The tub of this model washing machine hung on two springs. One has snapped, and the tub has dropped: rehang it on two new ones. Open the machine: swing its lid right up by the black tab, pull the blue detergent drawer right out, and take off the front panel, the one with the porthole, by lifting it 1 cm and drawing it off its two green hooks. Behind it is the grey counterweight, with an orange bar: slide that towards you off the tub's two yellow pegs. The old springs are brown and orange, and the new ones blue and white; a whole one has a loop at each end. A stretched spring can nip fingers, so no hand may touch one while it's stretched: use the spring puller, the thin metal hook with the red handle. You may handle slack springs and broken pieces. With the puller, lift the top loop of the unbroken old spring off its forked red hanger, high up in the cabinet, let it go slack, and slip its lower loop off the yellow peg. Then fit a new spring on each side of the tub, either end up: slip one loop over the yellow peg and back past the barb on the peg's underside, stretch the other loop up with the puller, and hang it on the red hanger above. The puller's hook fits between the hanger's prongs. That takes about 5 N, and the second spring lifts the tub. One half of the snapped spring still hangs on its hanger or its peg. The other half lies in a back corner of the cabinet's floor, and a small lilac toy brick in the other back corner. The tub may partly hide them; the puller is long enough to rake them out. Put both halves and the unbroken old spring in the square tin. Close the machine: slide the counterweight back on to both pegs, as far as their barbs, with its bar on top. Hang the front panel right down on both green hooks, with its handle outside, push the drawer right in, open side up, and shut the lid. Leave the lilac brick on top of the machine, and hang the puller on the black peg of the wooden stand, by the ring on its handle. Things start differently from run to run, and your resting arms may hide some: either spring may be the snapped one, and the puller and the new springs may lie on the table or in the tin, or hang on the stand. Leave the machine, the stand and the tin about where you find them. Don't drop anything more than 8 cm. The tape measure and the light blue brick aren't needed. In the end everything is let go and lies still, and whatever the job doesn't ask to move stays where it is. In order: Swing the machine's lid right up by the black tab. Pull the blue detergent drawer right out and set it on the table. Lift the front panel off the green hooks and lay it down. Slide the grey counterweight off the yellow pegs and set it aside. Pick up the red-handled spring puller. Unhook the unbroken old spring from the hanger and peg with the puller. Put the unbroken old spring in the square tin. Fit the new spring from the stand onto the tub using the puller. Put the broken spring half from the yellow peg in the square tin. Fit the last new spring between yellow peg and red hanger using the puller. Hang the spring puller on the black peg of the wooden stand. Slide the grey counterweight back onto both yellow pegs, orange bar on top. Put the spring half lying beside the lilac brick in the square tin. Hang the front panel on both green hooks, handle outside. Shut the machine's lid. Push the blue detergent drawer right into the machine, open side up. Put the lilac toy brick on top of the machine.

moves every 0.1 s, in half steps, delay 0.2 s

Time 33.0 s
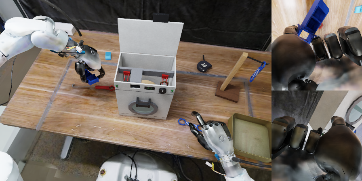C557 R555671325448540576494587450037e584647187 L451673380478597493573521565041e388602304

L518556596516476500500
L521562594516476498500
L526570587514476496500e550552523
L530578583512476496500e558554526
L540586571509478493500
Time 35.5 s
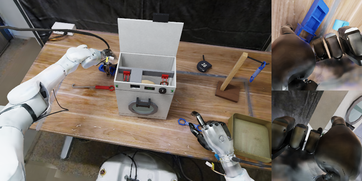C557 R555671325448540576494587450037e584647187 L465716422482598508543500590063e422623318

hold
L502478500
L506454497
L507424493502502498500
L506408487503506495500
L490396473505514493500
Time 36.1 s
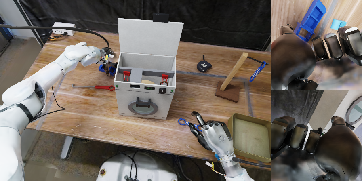C557 R555671325448540576494587450037e584647187 L465711421481598507543501590063e417622317

L478390461505520491500
L471388452505522493500
L475388449505522495500
L484388446506524499500
L486388445506526503500
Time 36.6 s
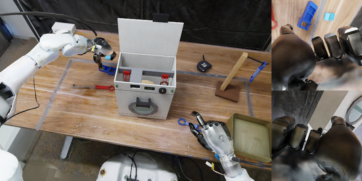C557 R555671325448540576494587450037e584647187 L460686412488599511554497584063e399614310

L494388440507528505500
L495390438507528507500
L501392433507530509505
L503394433508532511505
L510396430508534513500
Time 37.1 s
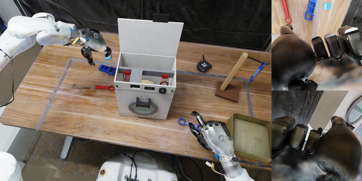C557 R555671325448540576494587450037e584647187 L458661396488598517572497569064e387603303

L514400427510536515500
L521406422512538516500
L527412417512538516500
L538424412515540518500e503478506
L546434409517542520500e508480511
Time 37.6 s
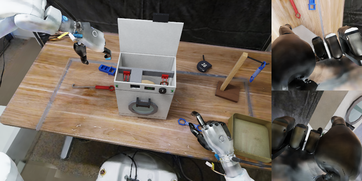C557 R555671325448540576494587450037e584647187 L461639376483595527590504544067e384594301

L562456407519544518505
L570474407520542515505
L579508412521540509505
L586532419521538505500
L586562433518530499500
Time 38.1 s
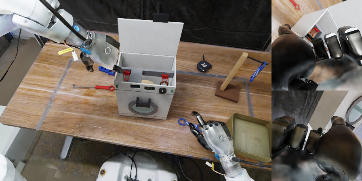C557 R555671325448540576494587450037e584647187 L474628354482587546598514513071e385590303

L583578444518524496500
L576594455515518490500
L575600459510518486500
L566608467508514485500
L564610469506510483500
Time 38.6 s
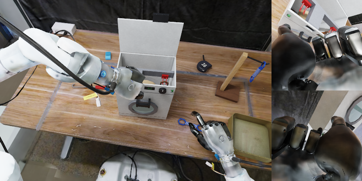C557 R555671325448540576494587450037e584647187 L495646343497576565599510493073e388604303

L550594471502508488500e510590468
L538574470501508490500e510572472
L522538483499504494500
L508516487
L503500495
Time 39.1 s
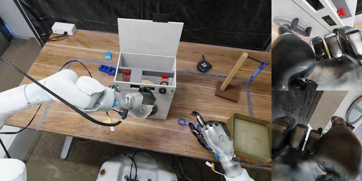C557 R555671325448540576494587450037e584647187 L505665340508571570599501488073e390621298

hold
hold
L501508508
L503518518
L503528524
L503532522
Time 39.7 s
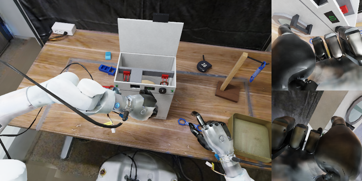C557 R555671325448540576494587450037e584647187 L506666340509572569599500487073e390623298

L503532520
L501530518
L501518508
L500508502
hold
